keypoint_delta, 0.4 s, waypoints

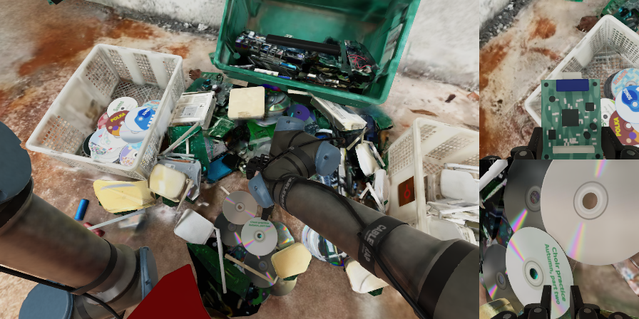R 82 733 150, -19 77 -61, 22 64 73, 20. L -467 313 616, 10 93 35, 53 25 -81, 57. Camera 773, 0 90 43, 100 0 0

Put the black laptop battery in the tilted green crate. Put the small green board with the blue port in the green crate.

R500500500499497497501503503 L607441514484488534535505473
